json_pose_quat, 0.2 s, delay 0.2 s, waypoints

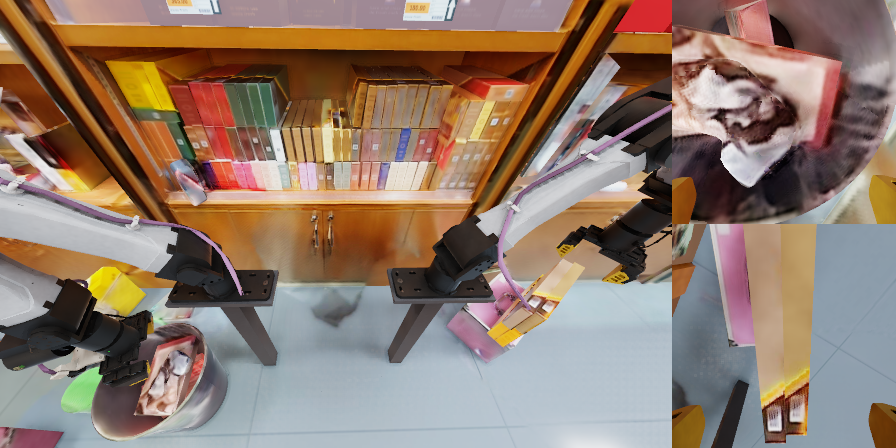R 66 -641 478, 0 -1 -100, -84 -55 0, 79. L -67 454 336, 9 5 -99, 92 39 10, 84. Camera -252 5 928, 73 -3 -69, -2 -100 1
{"right": {"position": [0.066, -0.641, 0.478], "rotation": [0.002, 0.880, -0.475, 0.003], "gripper": 0.079}, "left": {"position": [-0.067, 0.454, 0.336], "rotation": [0.026, 0.551, 0.833, 0.045], "gripper": 0.084}}

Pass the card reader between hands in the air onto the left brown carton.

{"right": {"rotation": [-0.002, 0.879, -0.476, 0.003], "gripper": 0.080}, "left": {"position": [-0.020, 0.465, 0.379], "rotation": [0.072, 0.676, 0.719, 0.147], "gripper": 0.086}}
